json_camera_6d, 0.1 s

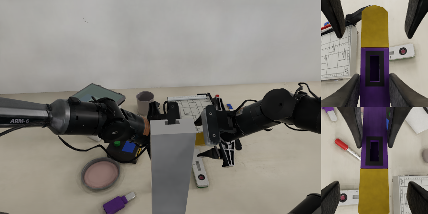R 102 80 625, -57 36 74, -7 -92 40, 75. L 33 85 625, 57 28 77, 8 92 -39, 31. Camera 603, 0 -79 -62
{"right": {"position": [0.102, 0.080, 0.625], "rotation": [-0.818, -0.174, -0.548, -0.070, -0.915, 0.396], "gripper": 0.075}, "left": {"position": [0.033, 0.085, 0.625], "rotation": [0.819, -0.282, -0.500, 0.079, 0.918, -0.389], "gripper": 0.031}}

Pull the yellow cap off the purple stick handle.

{"right": {"position": [0.101, 0.080, 0.625], "rotation": [-0.815, -0.182, -0.551, -0.064, -0.916, 0.396], "gripper": 0.034}, "left": {"position": [0.032, 0.085, 0.625], "rotation": [0.819, -0.283, -0.499, 0.080, 0.918, -0.389], "gripper": 0.000}}
